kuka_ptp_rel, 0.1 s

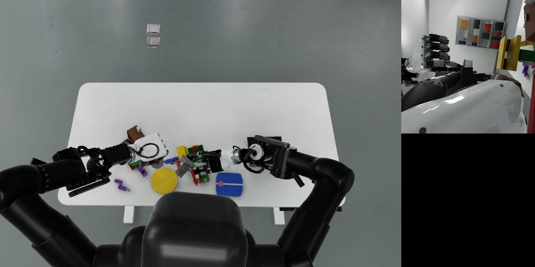R joints 83 -34 -19 90 53 3 -26, 356 10 224, 16 98 10, 12 8 -99, 15, tips -19 118 200, -20 161 220, -32 110 174, -53 115 167, -72 125 156. L joints -125 41 54 -114 81 11 -1, 334 123 252, -16 -5 -99, 51 -86 -4, 14, tips 30 117 189, 33 168 199, 39 126 149, 60 131 142, 82 135 135. Camera 15 -40 1221, 40 1 -92, -2 -100 -2

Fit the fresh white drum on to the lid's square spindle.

R: GRIP(0.0)
L: PTP_REL {A1 -0.58, A2 -0.43, A3 -0.52, A4 0.61, A5 -0.02, A6 -0.60, A7 -1.88}
L: GRIP(0.0)
